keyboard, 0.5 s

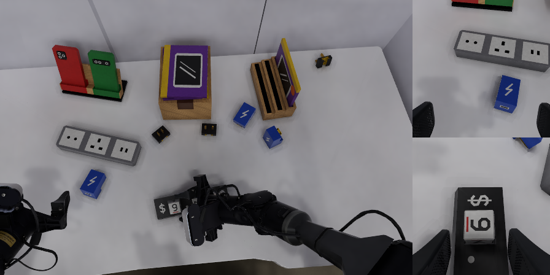R -53 755 130, -74 65 17, -17 -42 89, 49. L -322 632 128, 2 71 70, 100 1 -4, 86. Camera 799, 0 93 37, 100 0 0

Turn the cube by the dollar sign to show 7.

R> a5 f4 w1 x1
